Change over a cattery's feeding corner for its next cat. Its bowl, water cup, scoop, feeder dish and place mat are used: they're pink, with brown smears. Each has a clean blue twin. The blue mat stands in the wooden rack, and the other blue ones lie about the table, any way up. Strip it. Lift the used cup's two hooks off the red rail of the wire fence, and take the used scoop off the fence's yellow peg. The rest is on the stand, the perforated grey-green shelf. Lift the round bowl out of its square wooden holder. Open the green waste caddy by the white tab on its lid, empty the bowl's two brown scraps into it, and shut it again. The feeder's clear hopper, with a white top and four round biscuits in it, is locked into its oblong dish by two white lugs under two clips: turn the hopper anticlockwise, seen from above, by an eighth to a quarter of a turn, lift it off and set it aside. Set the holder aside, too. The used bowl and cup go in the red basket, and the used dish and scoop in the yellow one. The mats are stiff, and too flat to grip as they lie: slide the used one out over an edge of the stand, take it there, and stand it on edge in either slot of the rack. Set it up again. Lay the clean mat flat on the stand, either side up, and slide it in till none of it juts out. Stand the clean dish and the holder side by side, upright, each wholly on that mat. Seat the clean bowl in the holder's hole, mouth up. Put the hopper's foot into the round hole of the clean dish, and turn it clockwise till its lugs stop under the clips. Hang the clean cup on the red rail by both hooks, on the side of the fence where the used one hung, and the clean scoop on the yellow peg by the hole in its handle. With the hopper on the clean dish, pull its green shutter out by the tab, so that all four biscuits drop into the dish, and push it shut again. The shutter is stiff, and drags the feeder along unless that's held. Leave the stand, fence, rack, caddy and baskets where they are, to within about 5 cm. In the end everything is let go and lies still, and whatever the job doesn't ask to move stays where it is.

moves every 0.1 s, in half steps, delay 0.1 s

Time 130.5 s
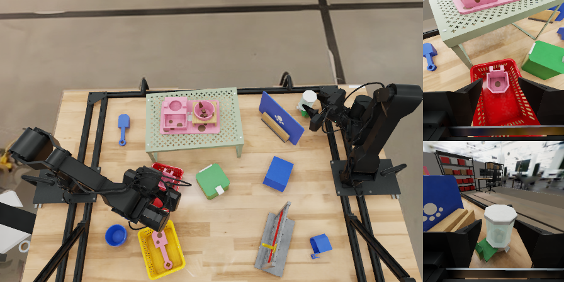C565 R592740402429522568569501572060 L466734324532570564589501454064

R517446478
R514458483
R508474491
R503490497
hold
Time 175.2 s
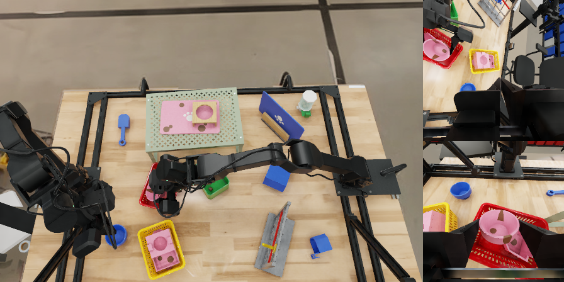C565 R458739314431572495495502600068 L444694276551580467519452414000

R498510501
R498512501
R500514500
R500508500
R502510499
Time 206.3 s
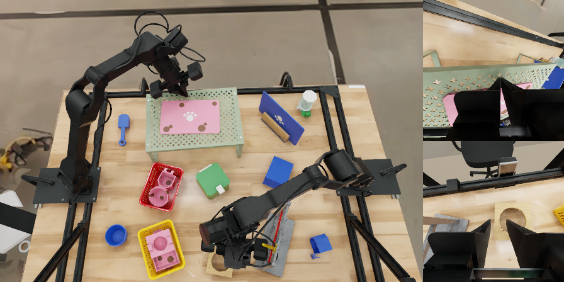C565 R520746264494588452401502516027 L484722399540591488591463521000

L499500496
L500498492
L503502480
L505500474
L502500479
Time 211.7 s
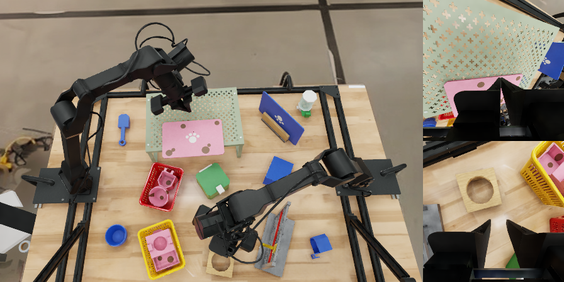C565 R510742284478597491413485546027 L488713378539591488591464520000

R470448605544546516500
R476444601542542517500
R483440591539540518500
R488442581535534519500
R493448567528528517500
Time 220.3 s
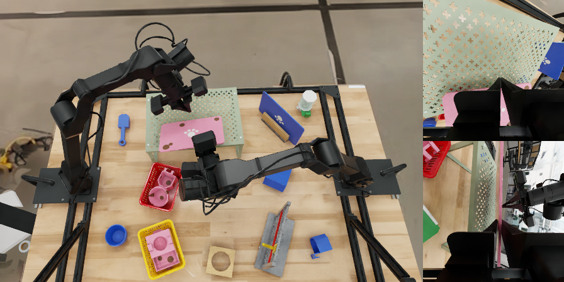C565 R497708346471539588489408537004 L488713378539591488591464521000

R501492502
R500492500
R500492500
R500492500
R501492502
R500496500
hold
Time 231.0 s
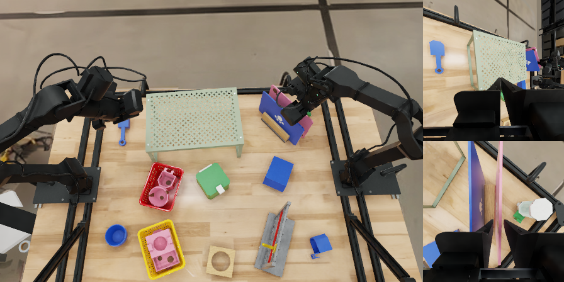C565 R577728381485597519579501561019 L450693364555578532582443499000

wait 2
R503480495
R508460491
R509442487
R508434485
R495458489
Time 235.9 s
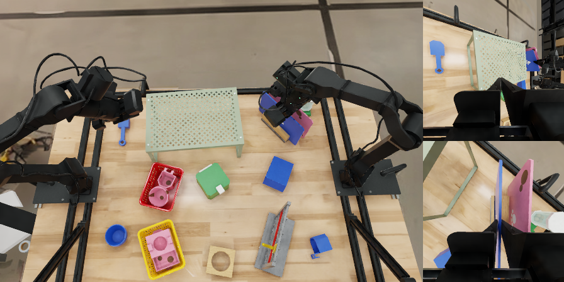C565 R563728380485597520579500561004 L450693364555578532582443499000

R502480499
R500468500
R500462500
R500458500
R499458498
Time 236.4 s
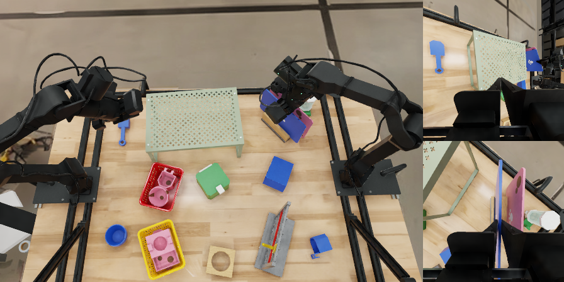C565 R564722380485597520580500561004 L450693364555578532582443499000

R500464500
R500470500
R500482500
R499492498
hold
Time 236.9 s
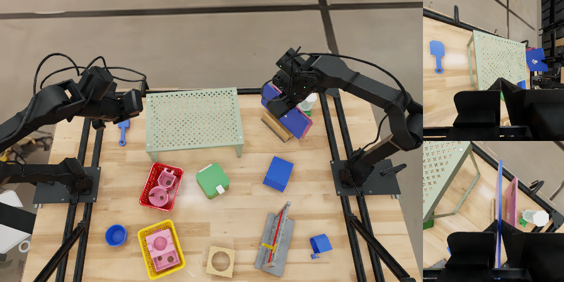C565 R564716380485597520580500561004 L450693364555578532582443499000

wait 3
R476472509517486501497
R424410525552458501497
R384350524580442503497
R400360509570452504497
R454428499534480502497
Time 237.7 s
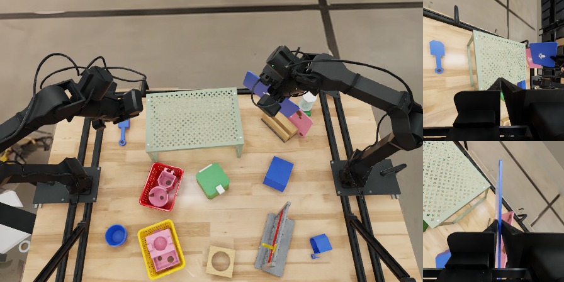C565 R549698384474584547560476577004 L450693364555578532582443499000

R492488502508496500497
hold
hold
hold
hold
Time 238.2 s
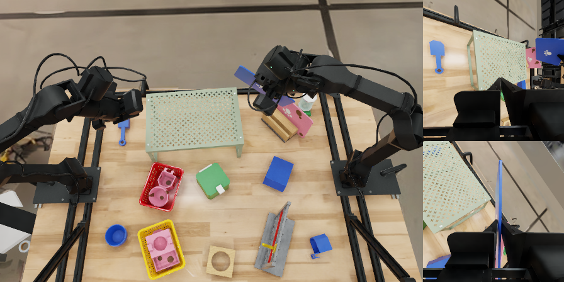C565 R545693384471580553556469577004 L450693364555578532582443499000

R488500501503498497497
R457500502512490490497
R415504500525478480497
R379512492537468470497
R355520476544464466497
R347526456546464466497
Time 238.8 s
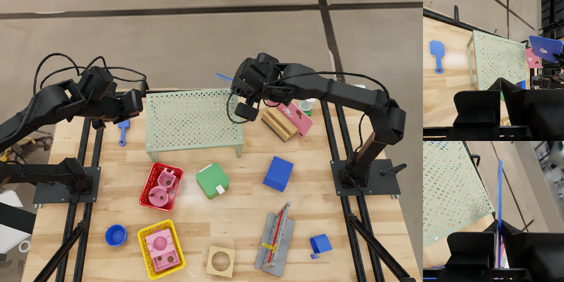C565 R527696384472573562535448578004 L450693364555578532582443499000

R354532437547466467497
R375534429543472470497
R405530432536478479497
R443520454521486487497
R478508483509494495497
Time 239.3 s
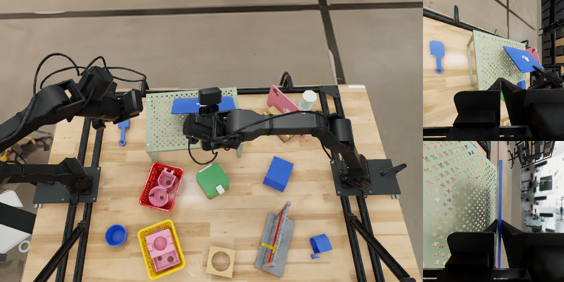C565 R497705369469556577499419559004 L450693364555578532582443499000

hold
hold
hold
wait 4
R500510500
R501518502
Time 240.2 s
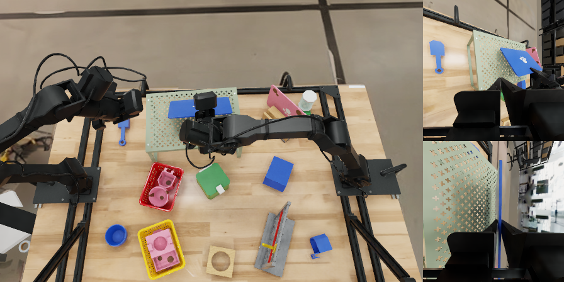C565 R496705368469554578497418557004 L450693364555578532582443499000

R498528501500502500514
R498530499500500500508
R500520500500500500505
R501522496500500500505
R499522490500500500505
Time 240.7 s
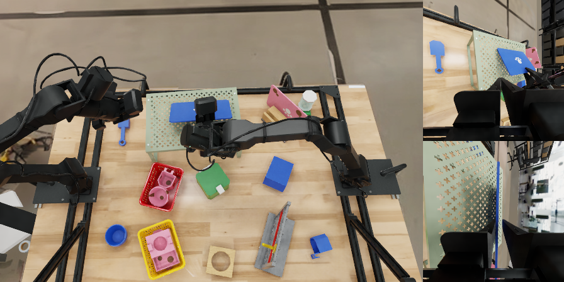C565 R496711368469554578497417556013 L450693364555578532582443499000

R500524492
R500522492500500500507
R500526492498500501507
R500526494500500500505
R500524492500500500505
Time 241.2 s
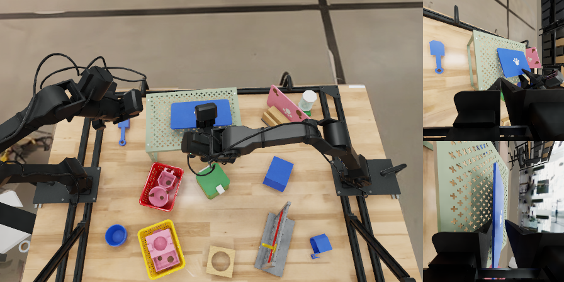C565 R496716366469554578497417556023 L450693364555578532582443499000

R499526490
R500522492
R500512487
R501504483
R501502481
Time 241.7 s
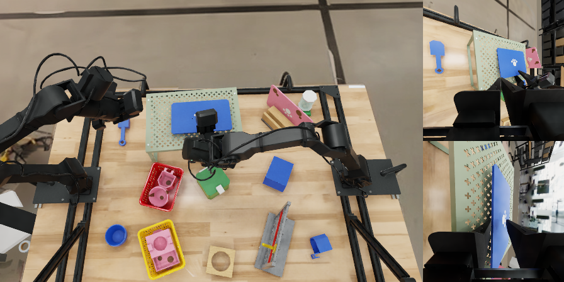C565 R496721363469554578497417556027 L450693364555578532582443499000

R499500484
R500498485
R500498487
R500498487
R500496487
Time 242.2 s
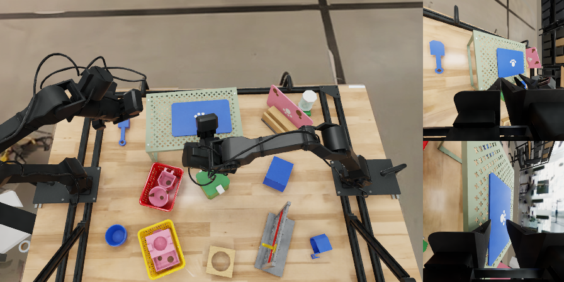C565 R496720359469554578497417556027 L450693364555578532582443499000

R501498489
R499498490
R500498492
R501486489
R503474482
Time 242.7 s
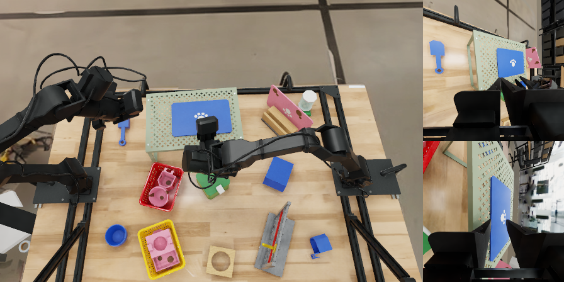C565 R496719357469554578497417556027 L450693364555578532582443499000

R500480487
R499492496
hold
hold
hold
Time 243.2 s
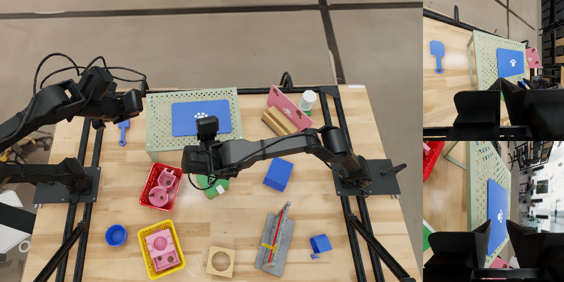C565 R497715355469554578497417556027 L450693364555578532582443499000

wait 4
R514502492496496493500
R550504473491482476500
R598510452483464455500
R636518439476452440500
R654524436476450438500
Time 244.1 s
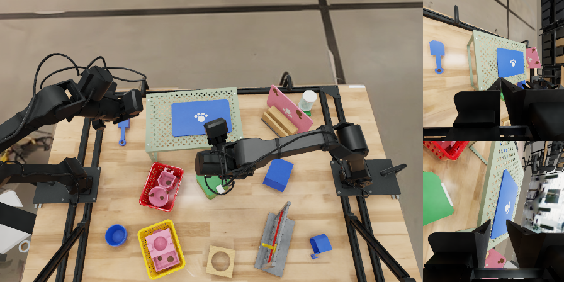C565 R510716349470567568472426561027 L450693364555578532582443499000

R647528446478456448500
R602522466484470467500
R544508487492488488500
R510502497
hold
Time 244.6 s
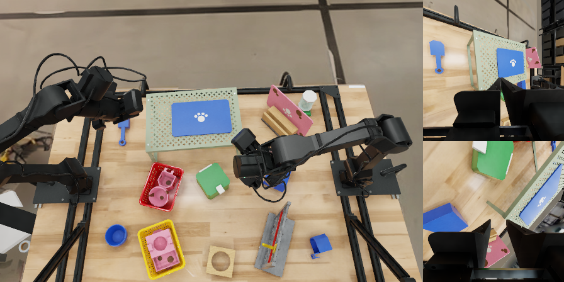C565 R535719340477584550437448558027 L450693364555578532582443499000

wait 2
R529538491498492478500
R600612472488476433500
R668652461480466397500
R659618466480470410500
R578548483490488459500
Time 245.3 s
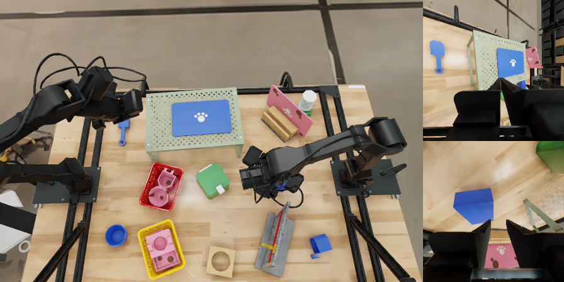C565 R557737335511591541413489549027 L450693364555578532582443499000

R518510497498498492500
hold
hold
hold
hold
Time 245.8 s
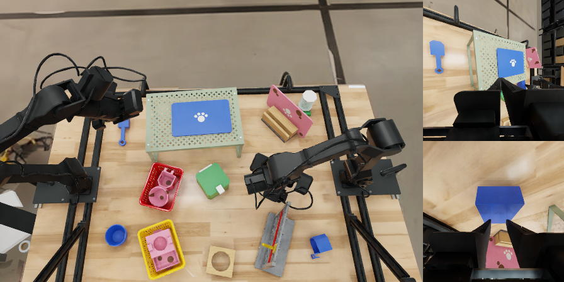C565 R563740334519590539412498547027 L450693364555578532582443499000

R500498500500500500540
R500498500500500500540
R500500500500500500540
R498500501500500500521
R500498500500500500509
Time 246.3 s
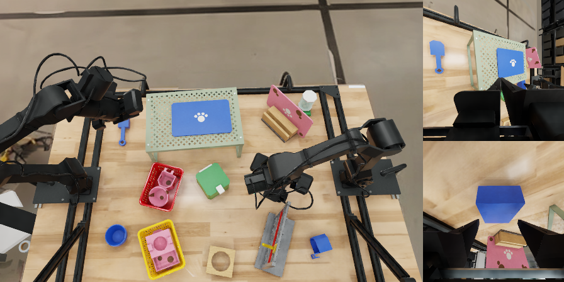C565 R563740334519590539412499547074 L450693364555578532582443499000

hold
hold
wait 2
R501510504
R502520508
R503528512
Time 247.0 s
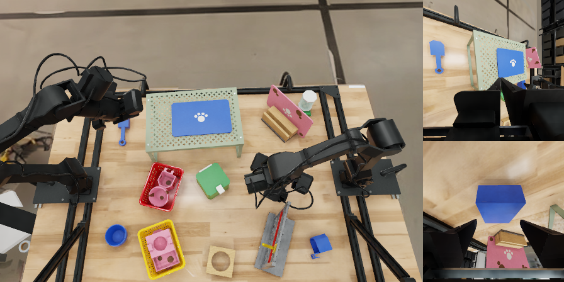C565 R564741334519590539412499547079 L450693364555578532582443499000

R506528513
R505524511
R505524511
R503526512
R505526511
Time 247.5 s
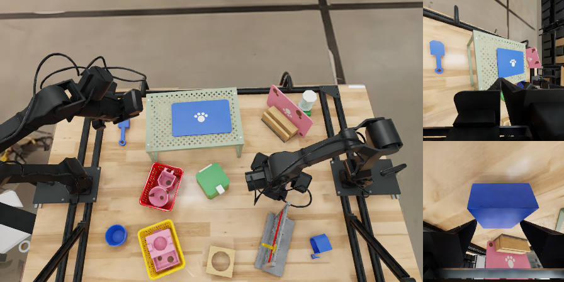C565 R565747337519590539412499547079 L450693364555578532582443499000

R505524509
R505524509501498498500
R502516506
R501506504500498500460
R502502501500500500460
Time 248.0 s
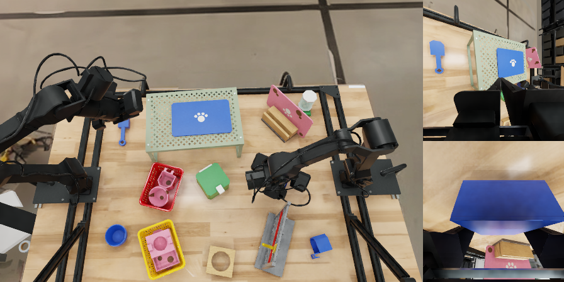C565 R566752339519590539411499546076 L450693364555578532582443499000

R500500500500500500460
R500500500500500500460
R500500500500500500460
R502478499
R500454500
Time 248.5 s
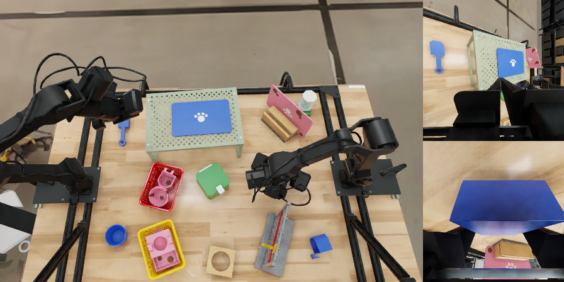C565 R566752339519590539411499546074 L450693364555578532582443499000

R500442500
R500442500
R500466500
R499488498
hold
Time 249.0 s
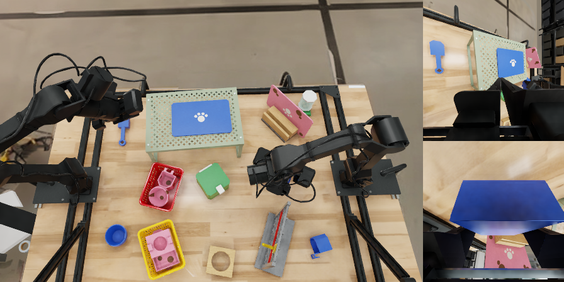C565 R566741339520590539411500546074 L450693364555578532582443499000

hold
hold
hold
R498500501499504504490
R492498502496514520490
R488498503491530540490
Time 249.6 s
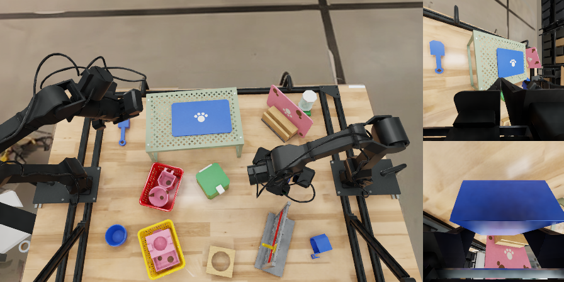C565 R566741339518591539412497548074 L450693364555578532582443499000

R481494508486544558490
R474486510481554570490
R469478513477558578490
R465466517472558583490
R468458518469556584490
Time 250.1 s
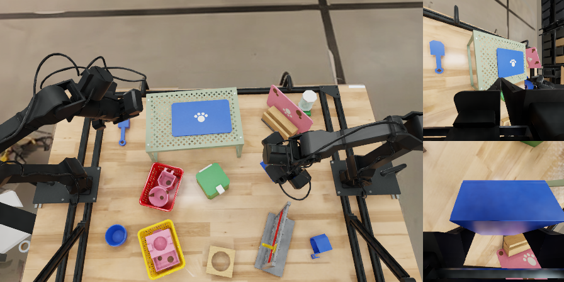C565 R560739341479594526451467580074 L450693364555578532582443499000

R474450518468550582490
R480448518470544576490
R486450515473534564490
R491458511479522548490
R496476507488512529490
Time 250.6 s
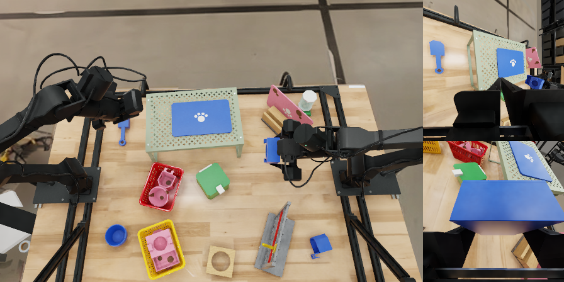C565 R552729344433571523508476597074 L450693364555578532582443499000

R499492504495506512490
R500498500
hold
hold
hold
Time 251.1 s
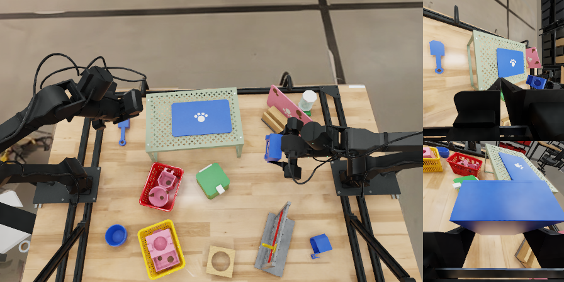C565 R552727344428566523513480597074 L450693364555578532582443499000

hold
R496498501499500502490
R486490502494502508490
R472480504488504516490
R461470508482506524490
R451460510478508532490
R446450514473506537490
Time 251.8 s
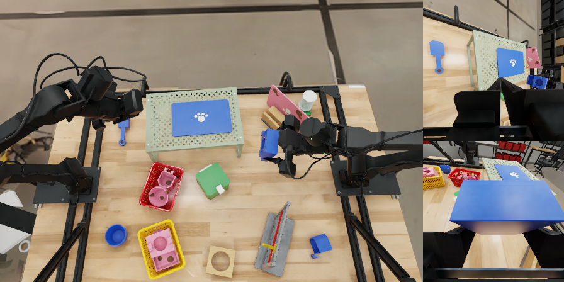C565 R545722345421558521519491598074 L450693364555578532582443499000

R444442516470504540490
R446438522469504543490
R449432524471500544490
R455430526473498543490
R464432525475496541490
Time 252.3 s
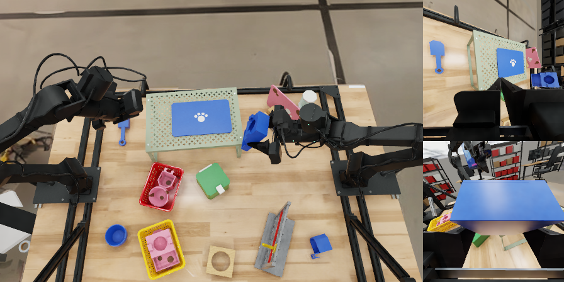C565 R531707350406531513521524595074 L450693364555578532582443499000

R473436522478492538490
R482442522481490535490
R487448520484490530490
R492458515486490525490
R496466514491492519490
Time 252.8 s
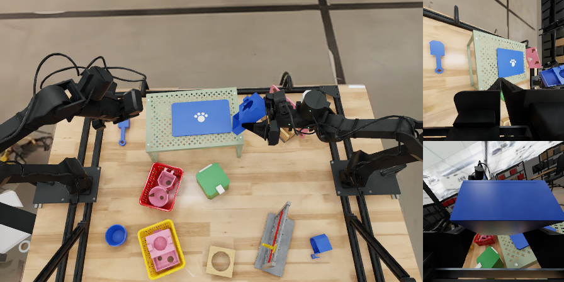C565 R525692356400502505505545589074 L450693364555578532582443499000

R499476511496494514490
R500486506498496507490
hold
hold
hold
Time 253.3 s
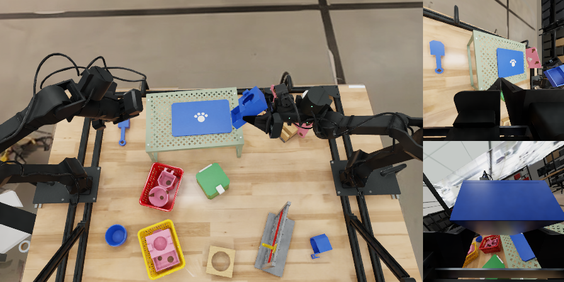C565 R525687357400494501498548587074 L450693364555578532582443499000

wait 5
L511494501501504498500
L542482506507514494500
L582466515515530487500
L618452519522546481500
L646444520528558475500
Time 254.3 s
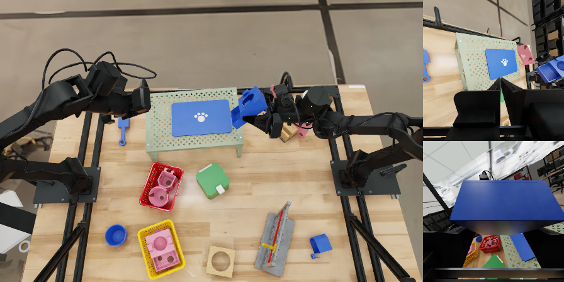C565 R524687357400494501498548587074 L461688366563572528577439484000

L663442514535564471500
L669444508543564469500
L665448501548564465500
L652458493548560465500
L634472488545554468500
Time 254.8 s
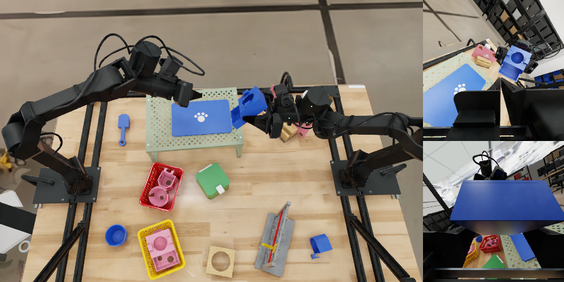C565 R524687357400494501498548587074 L501676368588546505537438431000

L610480484541544471500
L581488484532534476500
L547492488518520484500
L517498495507508494500
L504498499
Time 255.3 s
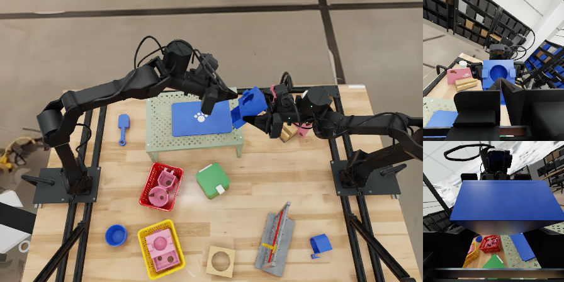C565 R524687357400494501498548587074 L522673364595529486501455411000

hold
hold
hold
L500500500500500500540
L500500500500500500540
L500500500500500500540
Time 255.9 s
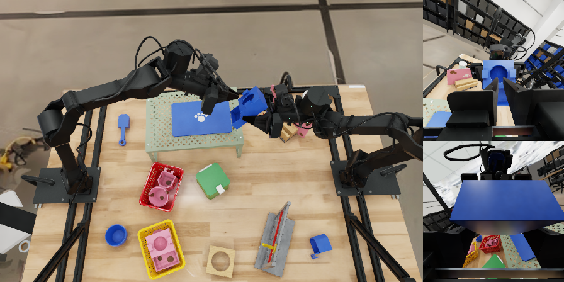C565 R524687357400494501498548587074 L523673364595529487501455411018

L501498502500500500540
L500500500500500500538
L501498502500500500524
L499502498500500500509
hold
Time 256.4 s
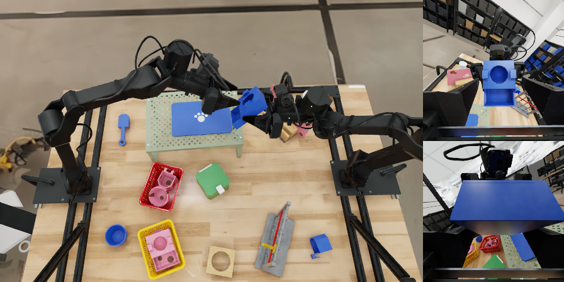C565 R524687357400494501498548587074 L523673364595529487501455411078

hold
hold
hold
L506500500
L514502498
L520508498
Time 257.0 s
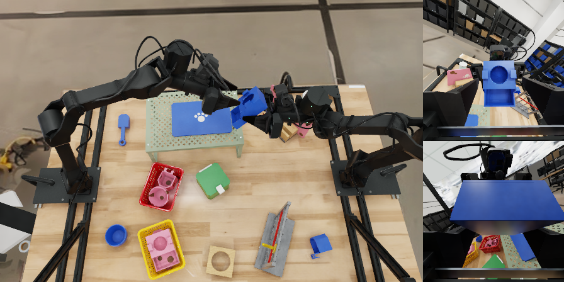C565 R524687357400494501498548587074 L523673364595529487501456410079

L522506498
L522504496
L512504499
L512504499
L514508498500502500500
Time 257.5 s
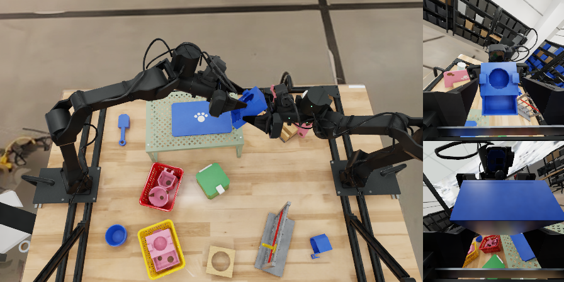C565 R524687357400494501498548587074 L528675363595529487501456410079

L515506500
L514506498
L510502499
L510502497
L510504499
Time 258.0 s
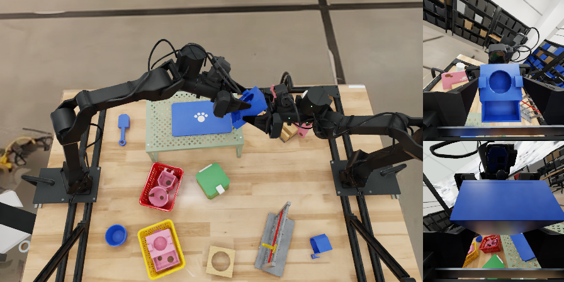C565 R524687357400494501498548587074 L530676363595529486500456410079

L510504499
L510504499
L510504499
L510504499
L510504497
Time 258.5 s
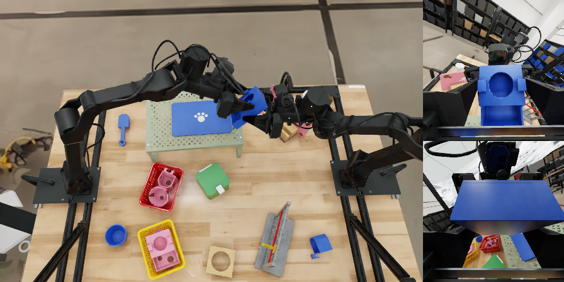C565 R524687357400494501498548587074 L532676363595529486500456410079

L508506500
L508504500
L510502499
L510502499499500498500
L506504500499500498460
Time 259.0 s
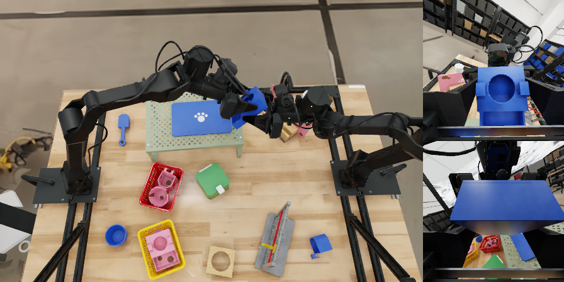C565 R524687357400494501498548587074 L535677362595529486500456410079

L502502499500500500460
L500502500500500500460
L502502499500500500460
L500502500500500500460
hold
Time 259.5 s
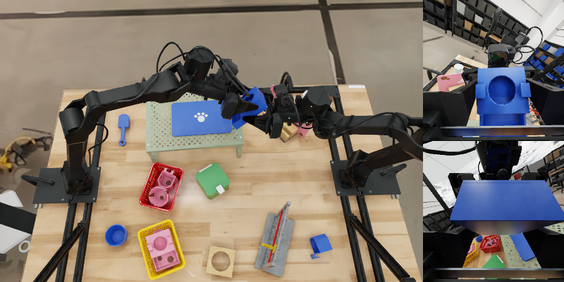C565 R524688357400494501497549587074 L535677363595528486500456410074

hold
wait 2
R499500498500500500514
R500500500501500502506
R500500500500500500506
hold
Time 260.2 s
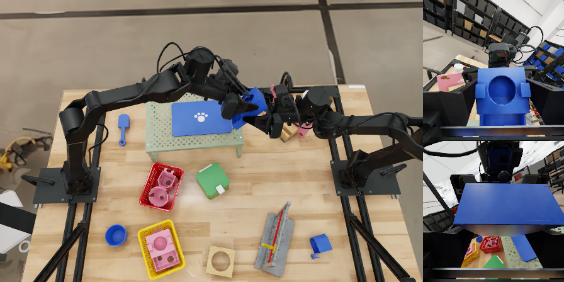C565 R524687357400493500497548588079 L535678363595528486500456410074

hold
hold
hold
R511502501
R519502501
